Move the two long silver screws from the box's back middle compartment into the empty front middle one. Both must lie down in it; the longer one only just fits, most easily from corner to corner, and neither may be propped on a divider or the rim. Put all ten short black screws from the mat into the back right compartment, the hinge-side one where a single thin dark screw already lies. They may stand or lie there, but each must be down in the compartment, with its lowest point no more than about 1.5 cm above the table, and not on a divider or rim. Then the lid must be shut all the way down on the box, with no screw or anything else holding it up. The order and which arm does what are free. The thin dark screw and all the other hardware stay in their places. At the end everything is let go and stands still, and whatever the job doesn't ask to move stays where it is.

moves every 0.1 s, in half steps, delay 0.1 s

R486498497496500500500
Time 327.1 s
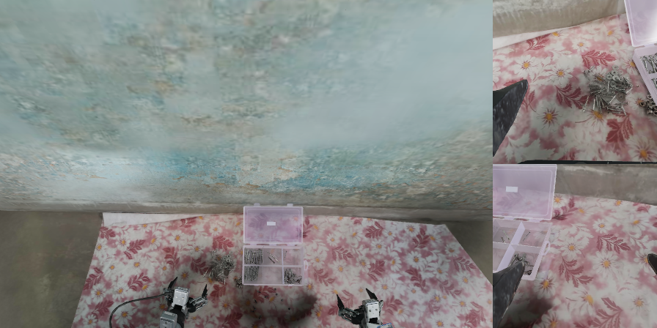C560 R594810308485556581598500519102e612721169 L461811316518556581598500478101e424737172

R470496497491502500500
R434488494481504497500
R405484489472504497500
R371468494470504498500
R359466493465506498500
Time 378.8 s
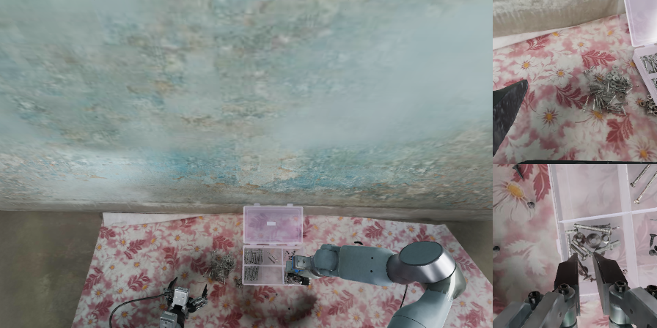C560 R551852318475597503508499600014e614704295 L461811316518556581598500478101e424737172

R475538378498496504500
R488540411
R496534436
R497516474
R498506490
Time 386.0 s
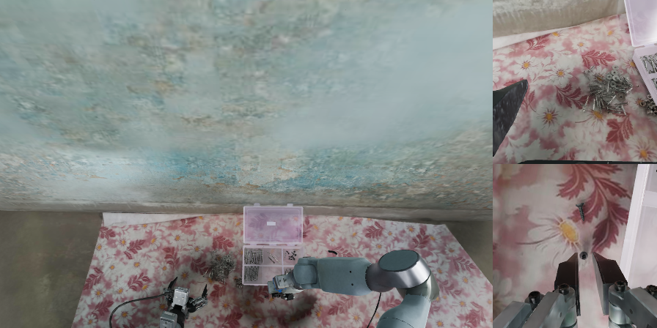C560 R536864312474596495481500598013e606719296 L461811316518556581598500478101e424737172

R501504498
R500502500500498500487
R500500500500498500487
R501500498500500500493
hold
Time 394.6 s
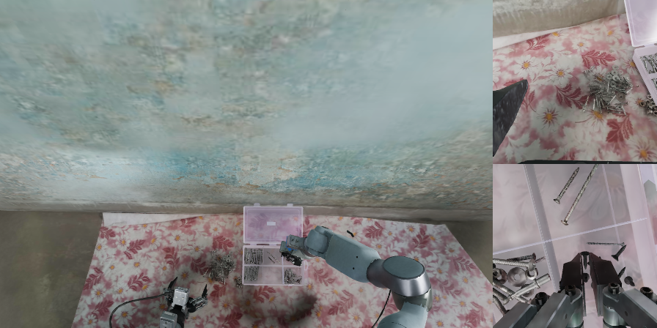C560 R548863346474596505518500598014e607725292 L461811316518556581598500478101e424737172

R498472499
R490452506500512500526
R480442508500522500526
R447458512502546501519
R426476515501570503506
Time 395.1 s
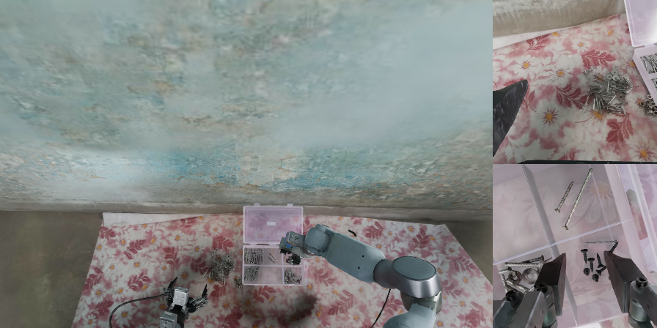C560 R546854348477597511538499592039e610724290 L461811316518556581598500478101e424737172

R424502500500562504500
R441516498500548504500
R470512498499526502500e480516504
R492504498e493496510
R506498505
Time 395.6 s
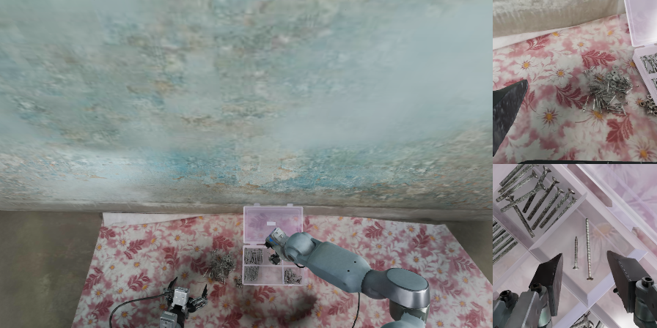C560 R534856348480596518568501573040e607733286 L461811316518556581598500478101e424737172

R504498504
R503500504
R503498504
hold
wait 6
R503508499500500500473
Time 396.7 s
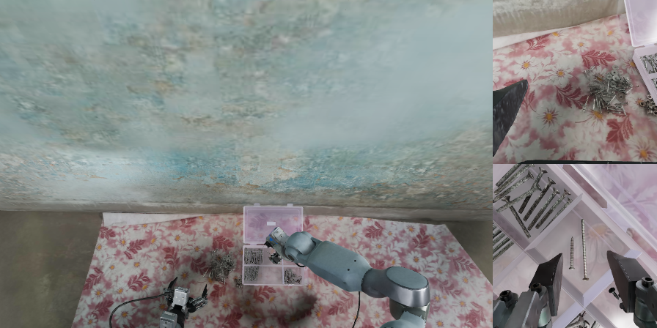C560 R534855349480596518568500573040e606732287 L461811316518556581598500478101e424737172

R503516499500500500473
R504530497500500500481
R503538495500500500495e480492523
R503538495e478488527
R509532504
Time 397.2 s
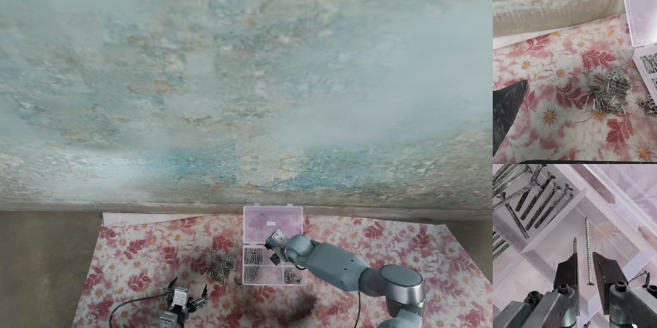C560 R534862348480596518568500573014e604732289 L461811316518556581598500478101e424737172

R506522505
R503518499
R500514496e487488518
R500510496e487482522
R500500500500500500500
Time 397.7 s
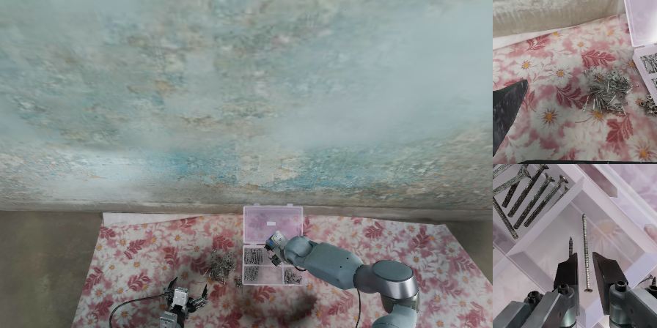C560 R534865349479596518569501572014e601731292 L461811316518556581598500478101e424737172

R500500500
hold
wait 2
R498502499
R499502502
R500502500500500500491
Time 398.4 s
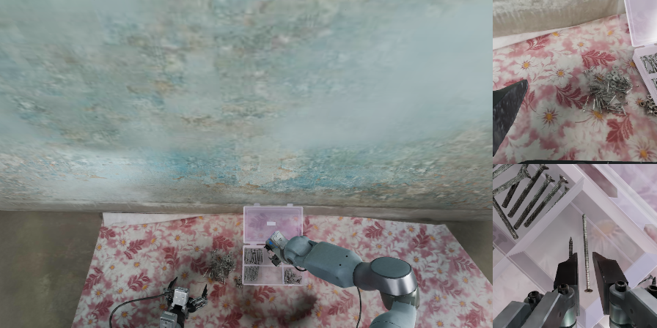C560 R534865349480596518569500573012e600730293 L461811316518556581598500478101e424737172

R500502500500502500492e496494507
R500502500500502500495e496494507
hold
hold
hold
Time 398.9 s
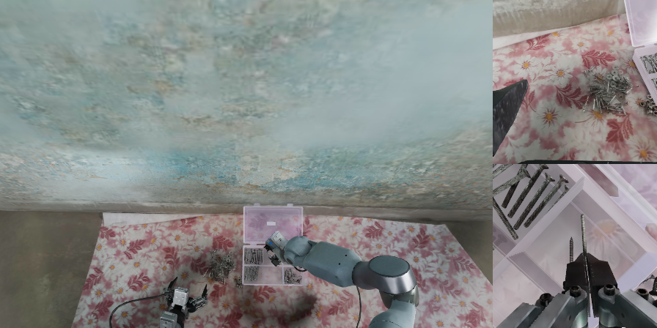C560 R534865349480596519569500572003e601728294 L461811316518556581598500478101e424737172

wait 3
R500486500
R500472500
R500450500
R497436501e524448514
R493440483e525448512
R493450465
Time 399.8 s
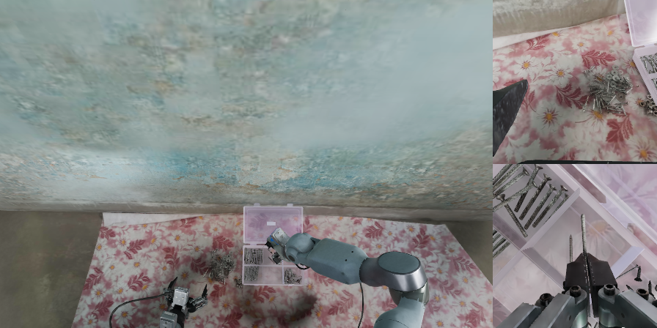C560 R535854349481596520570500571003e605722294 L461811316518556581598500478101e424737172

R493478428
R488492411
R486506415e513494491
R487514431496500503500e501494503
R496528467
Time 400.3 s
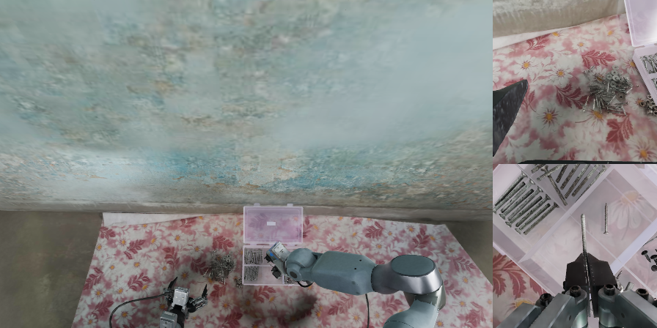C560 R533852332480596519570500571003e610720293 L461811316518556581598500478101e424737172

R499542488
R501552494
R503556495
R503546495e473518509
R503532495e479510510
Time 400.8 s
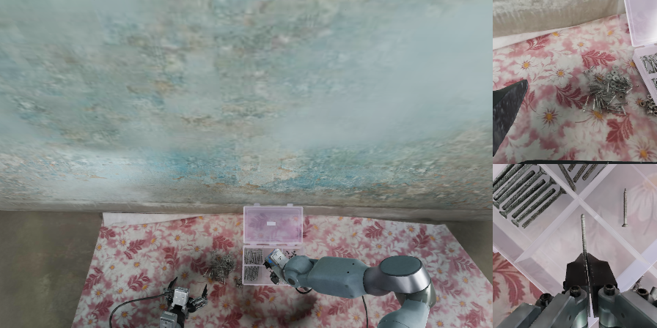C560 R532863331480596519570501571003e606723294 L461811316518556581598500478101e424737172

R504516497
R503506499
R500502496
R499502493
R498502495
R498502495
R498502495
R498502495
R498502495
R500502496
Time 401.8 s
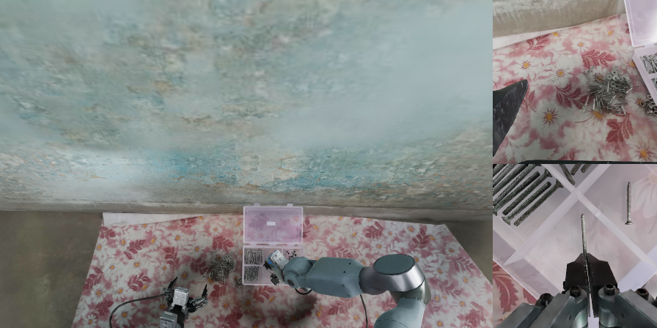C560 R533865331480596519570500571003e604724295 L461811316518556581598500478101e424737172

hold
hold
hold
R501500498500500500511
R501500498500500500511
R500488500500500500508
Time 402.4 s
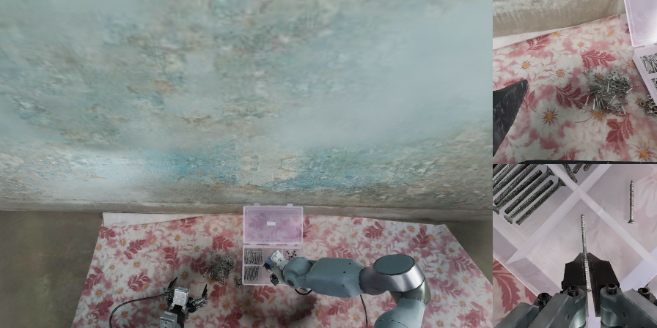C560 R533864331480596518570501572012e604722295 L461811316518556581598500478101e424737172

R499474502
R499452520496502496500
R497438534493504492500e490450533
R492444556494504490500e466450546
R495462560491502487500
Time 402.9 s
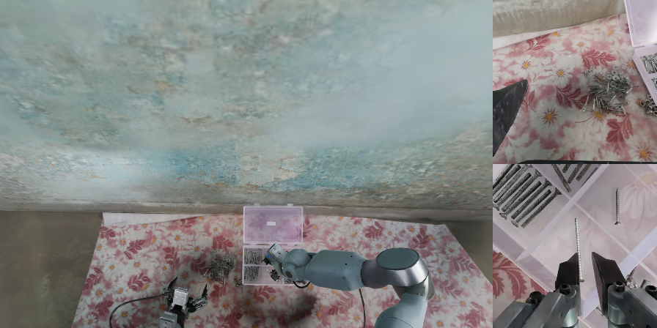C560 R533855335487598512572502570012e600718300 L461811316518556581598500478101e424737172

R502498559489502486500
R501520561491504487500
R504530546494504490500e423500533
R504530533495504493500e433496527
R514516522499500493500
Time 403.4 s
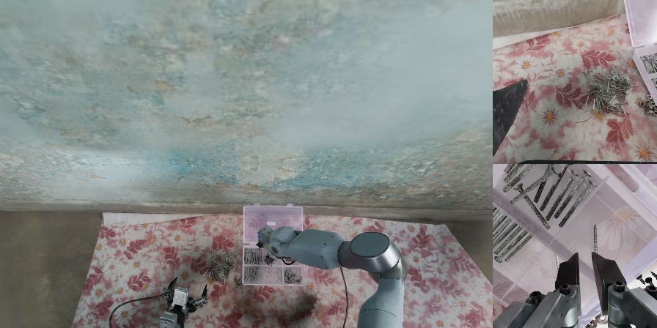C560 R532859345495600504573501568012e587716307 L461811316518556581598500478101e424737172

R511504514
R505500503
R503500504
R503500504
R503500504
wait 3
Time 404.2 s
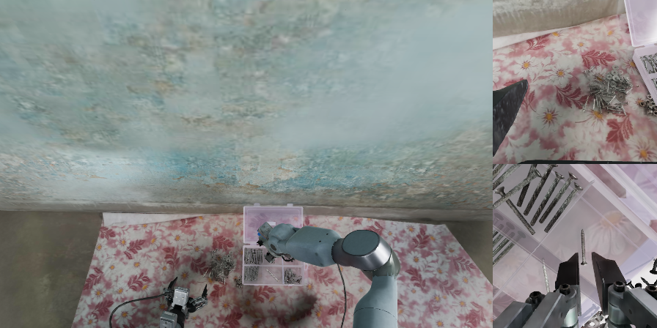C560 R533860346496600504573500568012e584716308 L461811316518556581598500478101e424737172

hold
R500508500
R500516500
R499522497
R499524497e477504506
R501520498e476498508
R504514502
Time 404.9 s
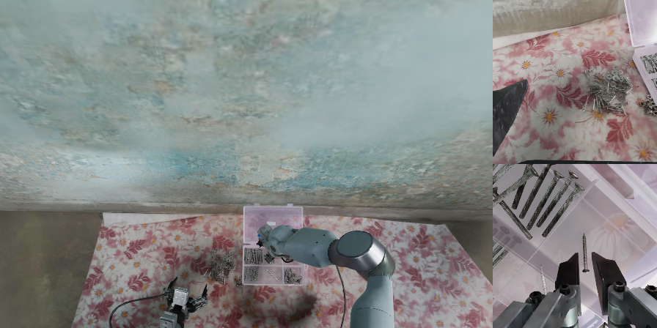C560 R533865346496600504573500568012e581718308 L461811316518556581598500478101e424737172

R504506504
R498504499
R497504496
R497502496
R498500499500500500493e490490506
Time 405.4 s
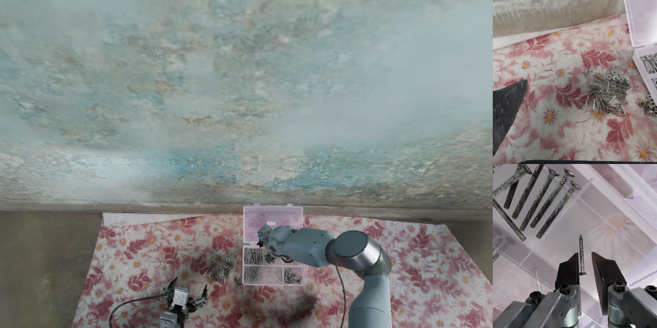C560 R533865346496600505573500568012e579718309 L461811316518556581598500478101e424737172

R499500497500500500493e490490506
hold
hold
hold
hold
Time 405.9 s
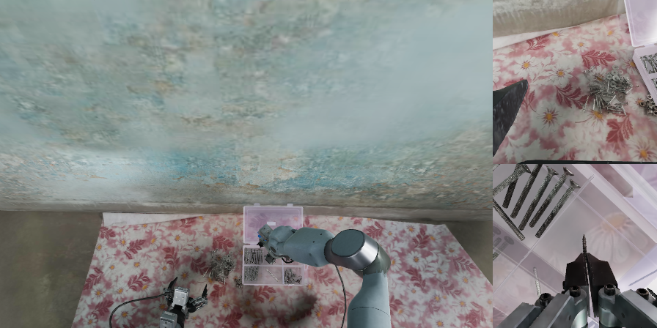C560 R533865346496600505573500568003e579716310 L461811316518556581598500478101e424737172

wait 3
R497488501
R499476502
R501458503
R502444501
R495448484
R489460468499498502500
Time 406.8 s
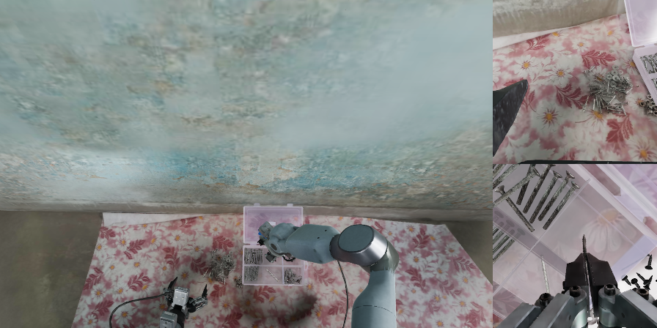C560 R533855346496600505574499568003e582710311 L461811316518556581598500478101e424737172

R485486437499494502500e509474504
R482502424499492502500e504488502
R487524422498490499500
R489538437498494499500
R495548460
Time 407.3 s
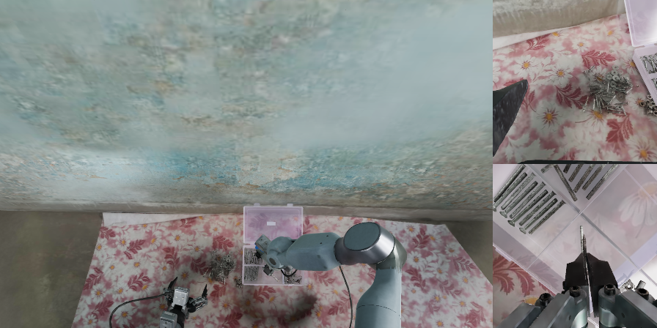C560 R529858330495600504570500572003e584709310 L461811316518556581598500478101e424737172

R498548481
R504538500
R504528502
R502514501
R500506500
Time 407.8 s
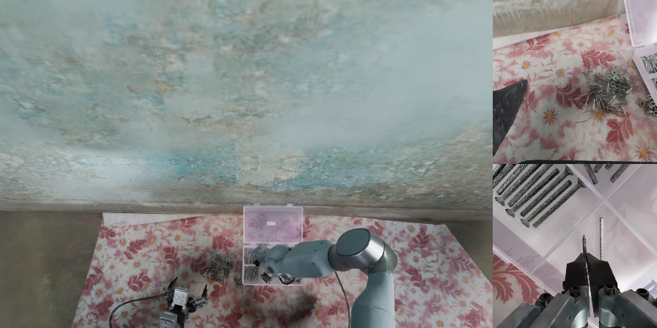C560 R529864329496600504570500572003e581714310 L461811316518556581598500478101e424737172

hold
hold
R501504498
R501504498
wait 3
R501500498500500500510
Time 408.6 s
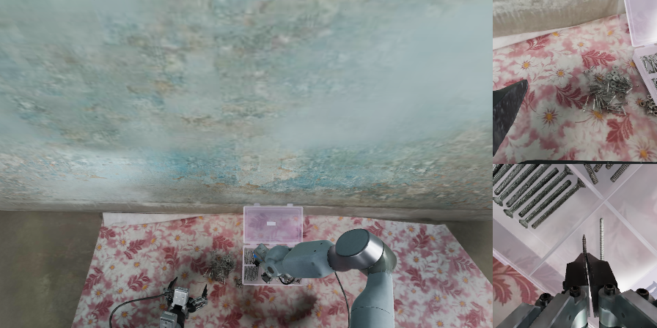C560 R529865329496600504570500572003e581714309 L461811316518556581598500478101e424737172

R500500500500500500510
R500488500500500500508
R501478498
R503450504
R504430506
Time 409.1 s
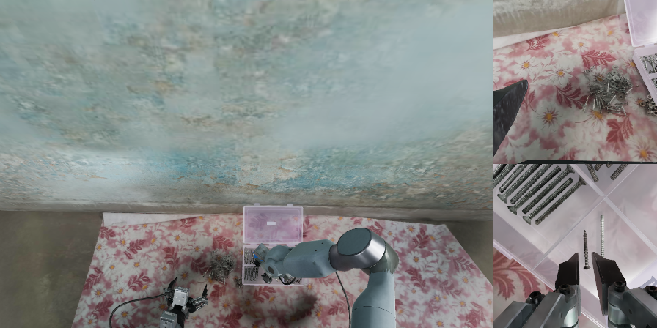C560 R530861328496600504570500572013e586710309 L461811316518556581598500478101e424737172

R525414526509500509540
R550408538514500516540
R582412550519500520535
R588418557521500521517
R579442544516502517507
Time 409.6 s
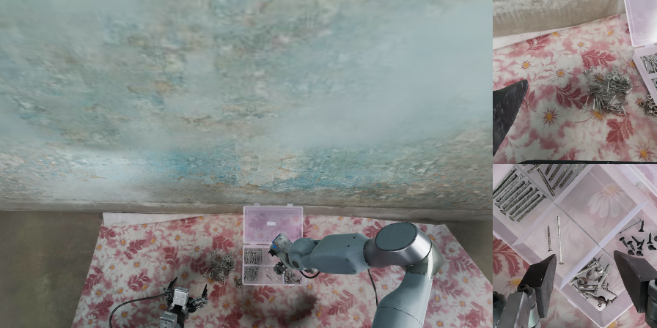C560 R544840339482597517569500572056e602695305 L461811316518556581598500478101e424737172

R555460534512500512500
R525482512505500507500
R508492506e514500489
hold
hold
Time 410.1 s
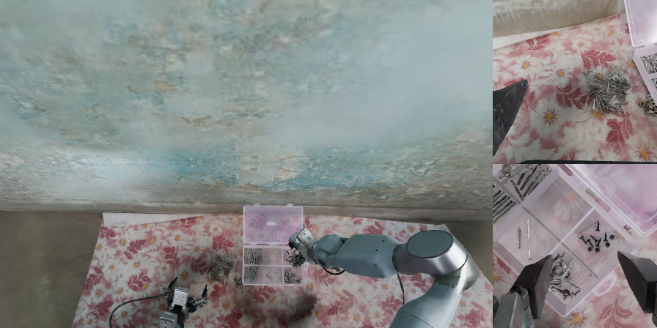C560 R551835343477595522570500572058e613690299 L461811316518556581598500478101e424737172

hold
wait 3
R506502514500508509500
R512504530500518518500
R531510564503536535500
R538510590504550551500
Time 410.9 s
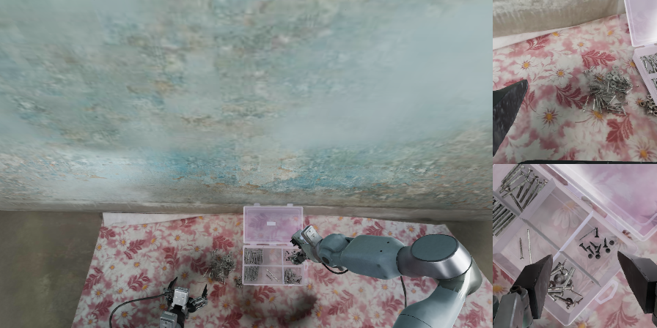C560 R552835351462588528579516559058e617697293 L461811316518556581598500478101e424737172

R558516604504558555500
R556518612505560558500e520602450
R548522597503550548500e502602461
R541524585502544541500
R514524563504526524500
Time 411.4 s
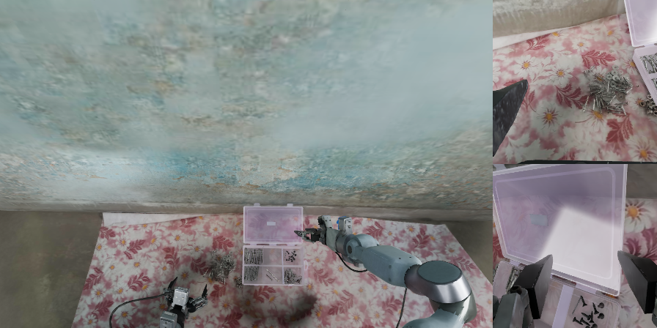C560 R561838373444566549582552524058e620714286 L461811316518556581598500478101e424737172

R496530540503510508500
R483528530
R482526527
R488512514507492495500
R494500504513482487500
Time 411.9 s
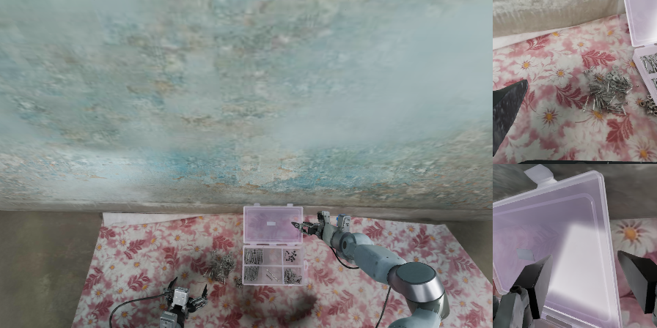C560 R557845380443564552581553524058e613723288 L461811316518556581598500478101e424737172

R502492496521472479500
R501482494526464475500
R503478486529458474500
R507474486532454471500e517472502
R509470482531450473491e518470500
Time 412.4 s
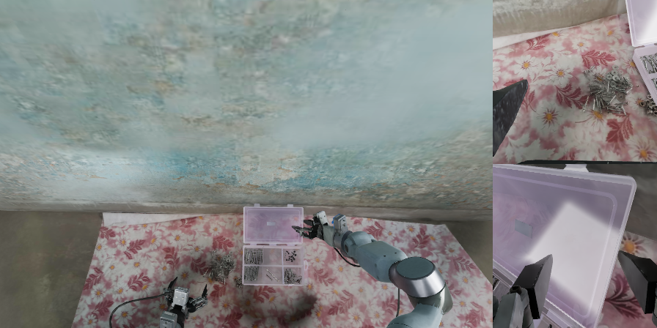C560 R558842376441566547575523561058e614718290 L461811316518556581598500478101e424737172

R510464485532450476491
R507460481530450479488
R504460473527450482492
R503462463523452485489
R501464458521456488492
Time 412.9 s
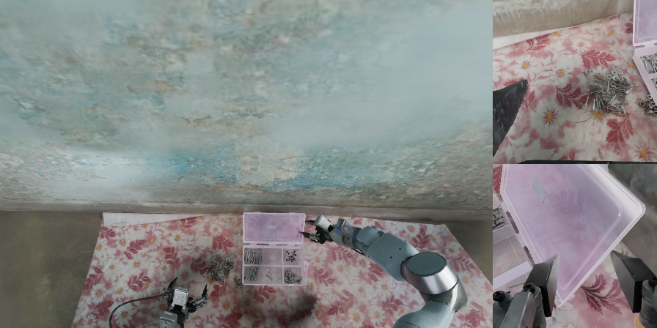C560 R561833368434566535538489592041e618709290 L461811316518556581598500478101e424737172

R499472448521456490492e526478484
R500478442520456492500e528486476
R495484442520460496500
R493492438520460496500
R495504437521460495507
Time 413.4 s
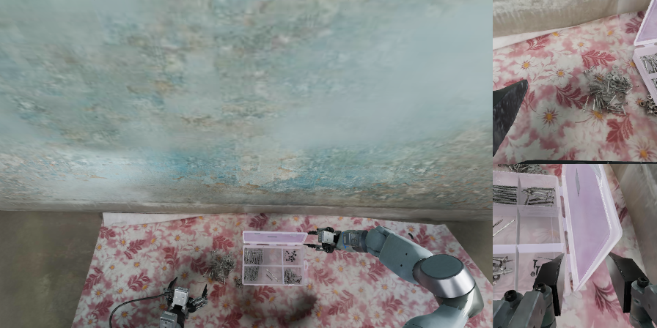C560 R560829353428566521502472596036e622706287 L461811316518556581598500478101e424737172

R498512441521460493507e516512477
R494518444525460495510e515524474
R490520453528462498507
R487526454528460498507
R488530456530460497505
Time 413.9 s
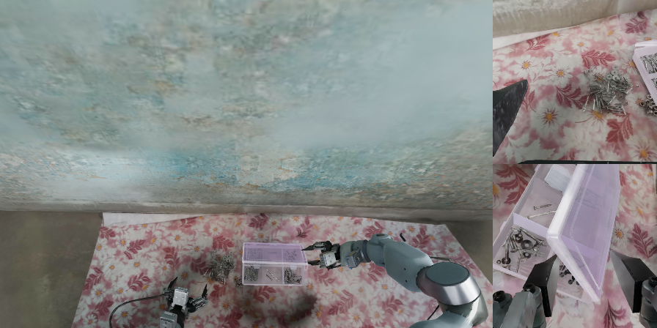C560 R559836338427567509462449577048e624709284 L461811316518556581598500478101e424737172

R488530461533462501505
R491534460531460500500
R499540462530462497500
R502540470533466496500
R499536475532470498500
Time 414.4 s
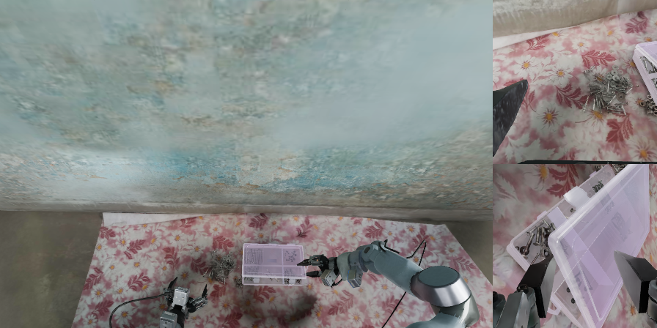C560 R558844329426567504441432544052e622714284 L461811316518556581598500478101e424737172

R497532479530472499500e479516514
R502530483525476499500e479512516
R506528483521478497500
R513518491513488497500
R516510495504496500500
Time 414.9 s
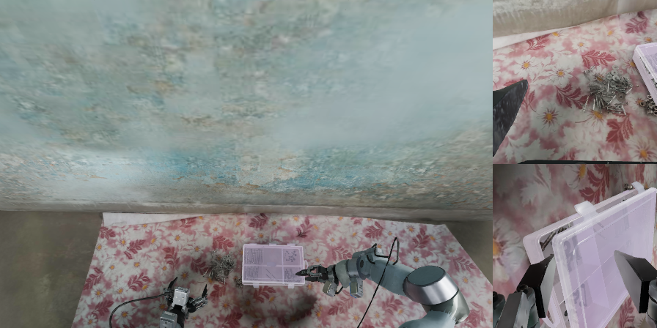C560 R558850324425566503435426516052e620717285 L461811316518556581598500478101e424737172

R521496502
R527490500
R535470502
R539452502
R540444504e527446495
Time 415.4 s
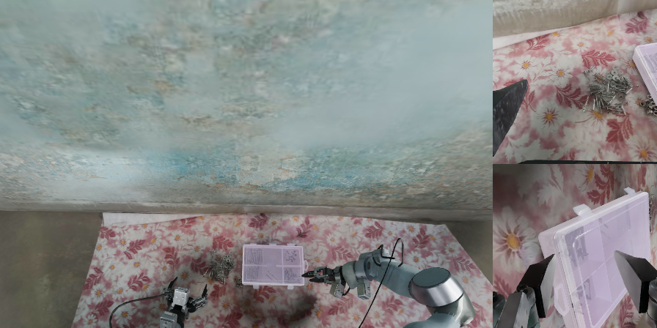C560 R566844324425566503435426516052e623713283 L461811316518556581598500478101e424737172

R537444503e524448496
R524462501
R515478501
R504490500
R504494502
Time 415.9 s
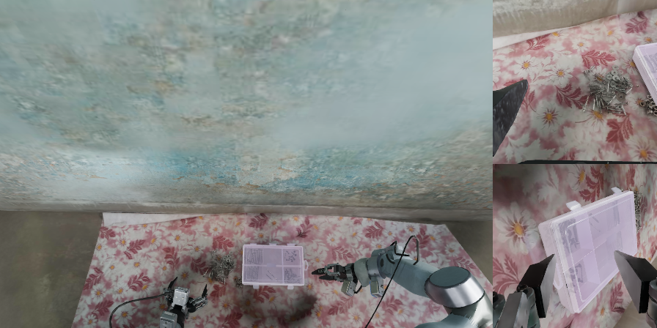C560 R571837324425566503435426516052e626706282 L461811316518556581598500478101e424737172

hold
hold
hold
hold
hold
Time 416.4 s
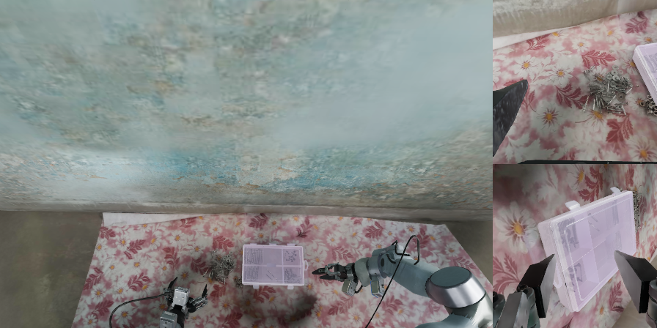C560 R571837324425566503435426515052e627706282 L461811316518556581598500478101e424737172

hold
hold
hold
hold
hold
